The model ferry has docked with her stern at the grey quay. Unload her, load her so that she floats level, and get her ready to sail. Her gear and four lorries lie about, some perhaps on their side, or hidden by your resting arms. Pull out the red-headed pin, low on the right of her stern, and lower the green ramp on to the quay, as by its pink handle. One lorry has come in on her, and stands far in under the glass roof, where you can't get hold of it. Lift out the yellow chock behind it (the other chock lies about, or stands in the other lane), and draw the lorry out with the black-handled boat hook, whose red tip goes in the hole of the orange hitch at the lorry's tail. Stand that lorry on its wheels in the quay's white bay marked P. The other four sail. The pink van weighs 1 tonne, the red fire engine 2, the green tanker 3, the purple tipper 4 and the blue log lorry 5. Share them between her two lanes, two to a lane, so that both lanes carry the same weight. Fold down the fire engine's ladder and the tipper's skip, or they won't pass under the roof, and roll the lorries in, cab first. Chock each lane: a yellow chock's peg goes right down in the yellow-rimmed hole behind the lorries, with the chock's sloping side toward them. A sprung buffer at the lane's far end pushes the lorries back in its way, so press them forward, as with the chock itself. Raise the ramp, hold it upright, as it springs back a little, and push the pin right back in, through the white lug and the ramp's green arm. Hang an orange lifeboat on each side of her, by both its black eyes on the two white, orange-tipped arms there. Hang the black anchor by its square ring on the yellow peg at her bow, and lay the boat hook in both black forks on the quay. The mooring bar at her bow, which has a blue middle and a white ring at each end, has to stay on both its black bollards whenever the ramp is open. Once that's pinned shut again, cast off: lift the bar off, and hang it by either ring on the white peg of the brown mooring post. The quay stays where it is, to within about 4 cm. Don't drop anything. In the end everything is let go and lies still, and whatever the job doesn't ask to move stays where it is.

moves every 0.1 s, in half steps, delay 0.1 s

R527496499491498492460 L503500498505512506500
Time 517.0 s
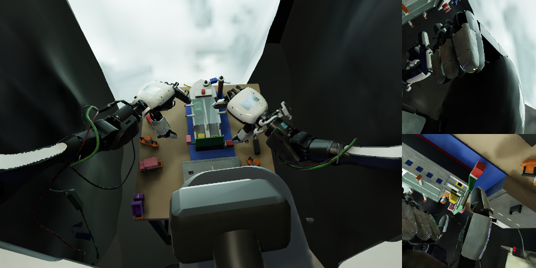C559 R523661355426567491551547428094 L487657356585549481536473589094

R553490497482494486460 L504498495510524513500
R575486503475500481460 L505496496511528514500
R583486510471506479468 L504492502512528513500
R566494505470510480480 L505492504515528514500
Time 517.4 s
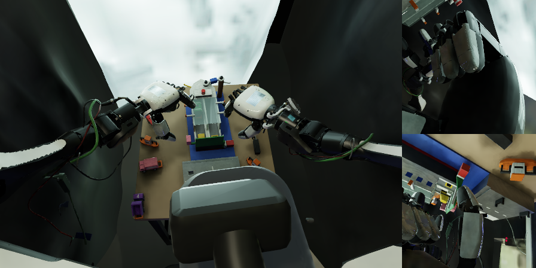C559 R531661352432570477557530424051 L489658353577557469553472581094

R552500506471514479491 L505492504515528514500
R530506500473520481500 L508492501515530514500
R516510498476522478500 L510490503515530514500
R499516488477526483500 L511490502514530512500
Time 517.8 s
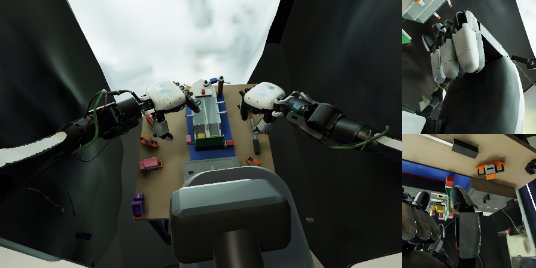C559 R542662353440574469550505414037 L490658352562567460571473565094

R490520490485528481500 L511490502514530512500
R478528487491528479500 L512490499514530512500
R463534481491530482500 L512490499514530512500
R450536477496522488500 L510490500510524510500
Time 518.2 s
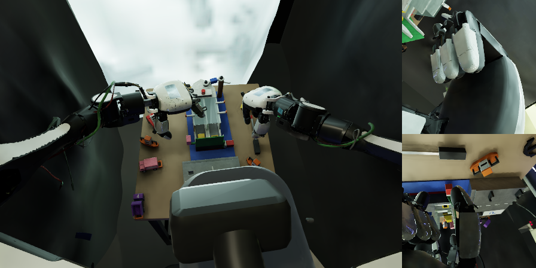C559 R542666352442578475527490404037 L491658350546576454586476546094

R447532477501512494500 L508490501506516505500
R454530479502506496500 L507492502507512502500
R465526481500506497500 L504494502505510504500
R472520486500504497500 L501494502504508502500
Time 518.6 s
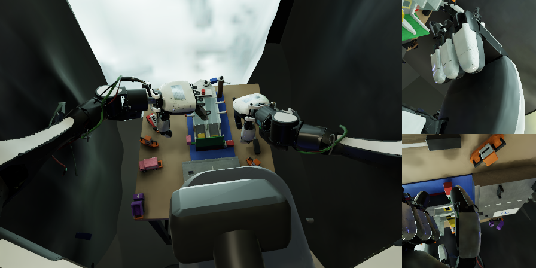C559 R535670350443580483515490402037 L493657350536580452591479534094

R476516488500502500500 L502492503503506500500
R479514489500502500500 L501494502504504502500
R480514487499502498500 L501496502504504502500
R482512489 L501496502
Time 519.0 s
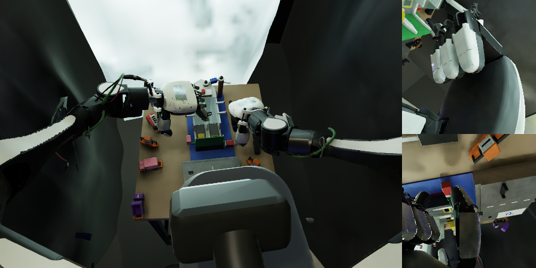C559 R532673349443581487511491401037 L493657350533581452593480530094

R486508491 L503496498506514505500
R491504494 L506494495511526512500
R495502496 L509492498508518507500
R495502496 L510490503503508500500
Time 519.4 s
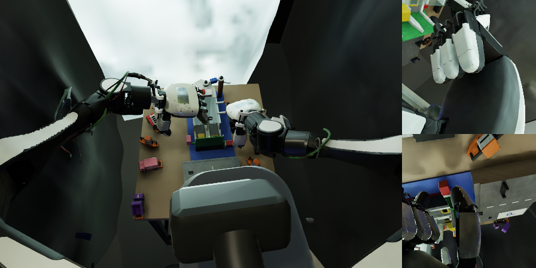C559 R531674348443581486511491401037 L494657349524585452597484520094

R494502495 L502494503
R495502496 L498496504
R498502497 L497496502
L497496502
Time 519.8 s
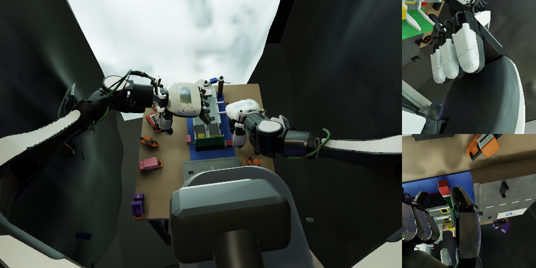C559 R531674348443581486511491401037 L495657349523585452597484518094

L498496501
hold
hold
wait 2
R495520496 L497504500500498500460
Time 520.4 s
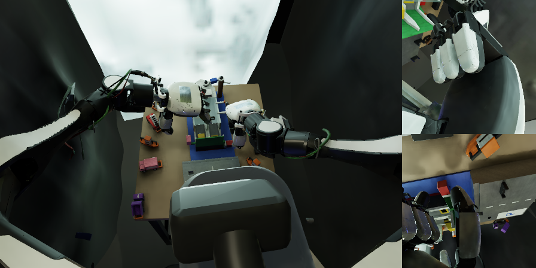C559 R531674348443581486511491401037 L495656349523585452597484517094

R491538494 L497508500500498500460
R491544492 L496512498500500500460
R492538493 L495514496498500501460
R495520496 L496514498498500501460
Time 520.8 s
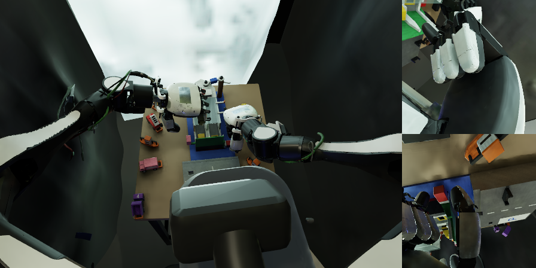C559 R529680347443581486512491401037 L495658349523585453597484518043

R499508498 L496514498500500500460
R498502501502500499465 L496514498500500500473
R501500502502500499465 L498516497498500501488
R510500503502502499481 L498518497
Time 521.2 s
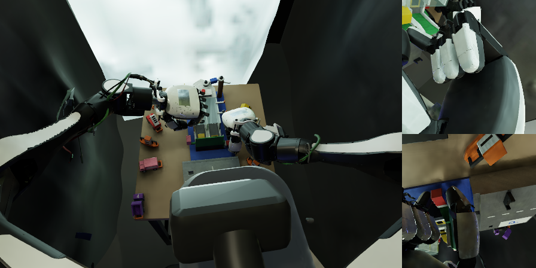C559 R528682346443581486512491401016 L494660349523585453597484518000

R518500504500504497488 L498524497
R522500503500504497488 L499526496
R528500504502504496488 L499526496
R529500505502506496490 L500522497
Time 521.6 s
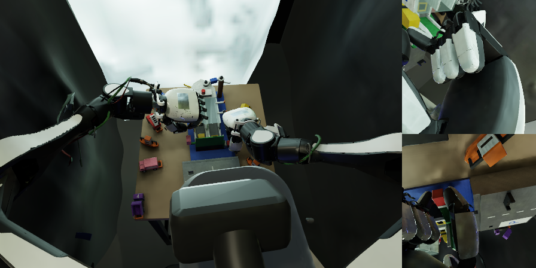C559 R529681346443581486511491401016 L493663348523585453597484518000

R520502503 L500520497
R514502502 L500520497
R508500504 L499520496
R505498504 L500516497
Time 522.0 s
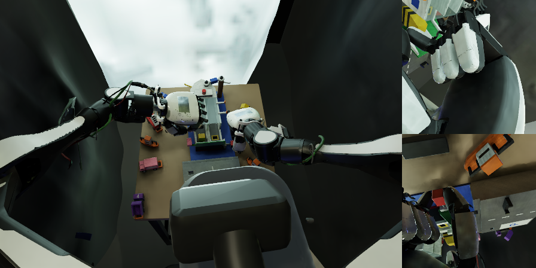C559 R532682347444582488509491401016 L493667348523585453597484518000

R504498502 L500510497
R504498502 L502504499
R504500502
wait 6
R497500500498498501490 L502496486
R492498499 L503492475
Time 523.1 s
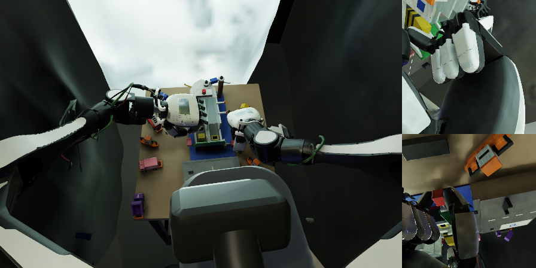C559 R532682347444582488509491401016 L494668348523585453597484519000

R493498500 L505490464
R493500498 L501490464
R495500496 L499494466
R496500498 L501498462
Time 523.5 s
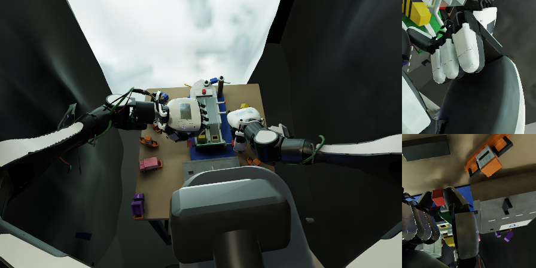C559 R533682347445582487509491401016 L495666342523585453597484518000

R489498496 L503504460
R483498490500496503490 L504508462
R477496490500494503490 L503514465
R476496488498494504490 L502516466
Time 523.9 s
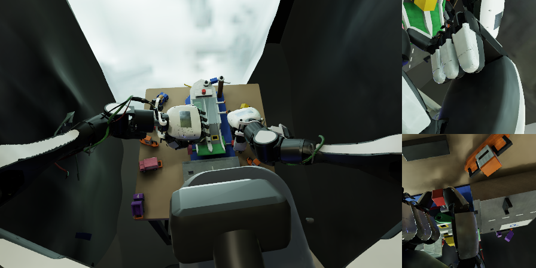C559 R532681347445582488509492401016 L495667336523585454597484518000

R473498491498494504490 L501518472
R469500489498494504490 L502516476
R463500488498494507490 L499510486
R462500489498492507490 L500504493
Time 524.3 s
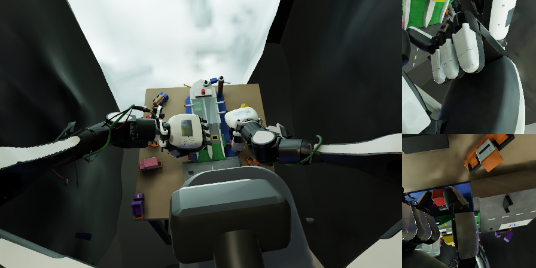C559 R530681346445582488510492401016 L496670332523585453597483518000

R469498489498494507490 L498490497
R474498489496494505490 L497480500
R479498489496496505490 L500476503
R479498489498496504490 L500476507
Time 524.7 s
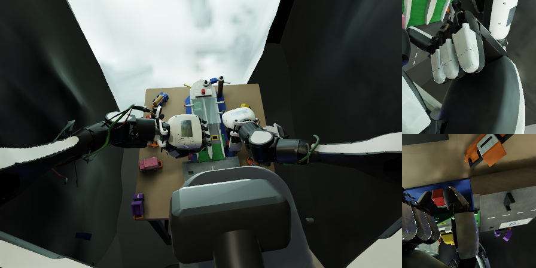C559 R529681346445582487511492401016 L495669332522585452597485518000

R479498489498496504490 L499478506
R480498490498496504490 L501480504
R480498490498496504490 L501480504
R483498490498496504490 L500480503
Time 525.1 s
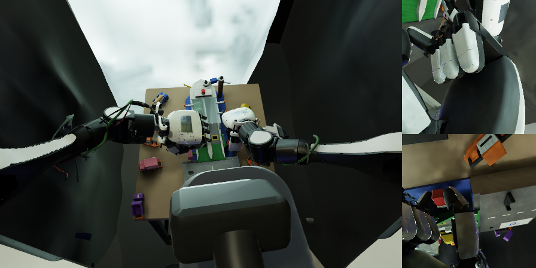C559 R529681346445582487511492401016 L495665333523585452597485518000

R483498490498496504490 L500484503
R484498492498496504490 L500490500
R484498492498496504490 L500496500
R484498492498496504490
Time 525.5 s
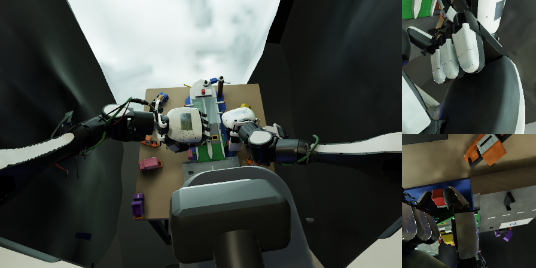C559 R529681346445582487511492401016 L495663333523585453597484518000

R484498492498496504490
R484500492498496504490
R484498492498496504490
R484498492
R484498492498496504490
R484498492498496504490
R493500498498498504522 L505496529508502504539
R501502502500500503522 L509494558514502509539
R501502502498500501514 L513492553512500506531
R516504505501502494510 L520492553512502506519
R516506505501502494507 L519492561516504511512
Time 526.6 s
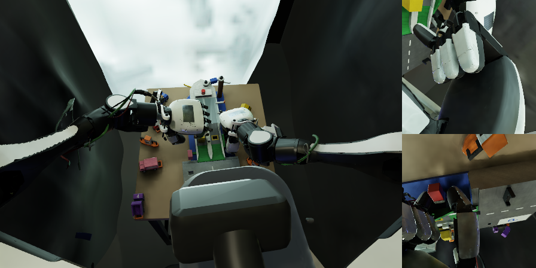C559 R526681346442580485513491401026 L495662341518589459598488516027

R516506505502502496506 L522490576520504510508
R516506505502502496505 L520492553514502505506
R516504505 L514496522504502502505
R515502506 L510500503
